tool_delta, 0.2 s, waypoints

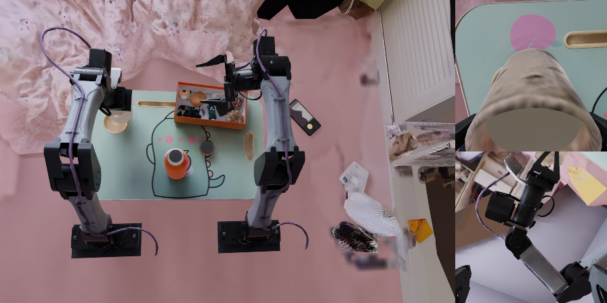R 46 850 392, -95 31 -2, 17 48 -86, 89. L -222 1051 395, 6 99 11, 100 -6 -1, 78. Camera 1164, 13 96 23, 99 -13 0

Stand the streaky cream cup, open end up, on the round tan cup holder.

R500500500500500500501 L478486521506488497459
